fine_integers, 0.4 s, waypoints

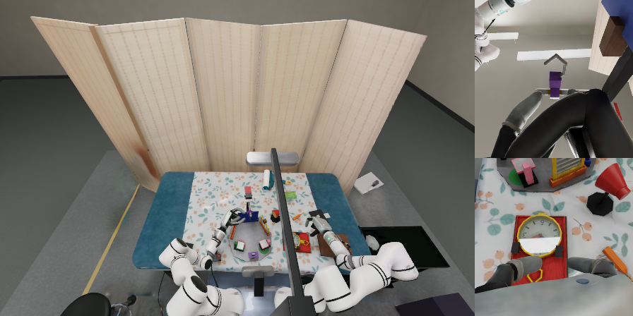R 361 -328 121, 7 58 -81, 99 -10 1, 31, tips 1 94 117, -11 124 144, -15 84 77, -31 79 71, -50 84 67. L 416 37 194, 6 -87 49, 100 5 -2, 28, tips 25 95 121, 49 119 140, 39 79 81, 55 75 68, 71 79 61. Camera -112 74 1216, 70 -1 -72, -2 -100 -1
36062,-32837,12081,-19699,-17890,-6483,3085,125,9425,11689,-1090,12415,14388,-1464,8365,7750,-3133,7877,7109,-4987,8394,6684,41582,3726,19392,7851,8552,-13702,2832,2517,9525,12086,4916,11950,13965,3873,7935,8055,5474,7466,6805,7063,7880,6145

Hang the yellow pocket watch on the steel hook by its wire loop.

32759,-31969,6103,-23048,-19102,-2255,3668,127,9431,11677,-1091,12370,14376,-1464,8365,7750,-3132,7878,7105,-4987,8394,6684,40568,19801,21975,9137,9512,-12341,3447,2495,9553,12037,4915,11863,13940,3873,7936,8054,5474,7466,6805,7063,7880,6145
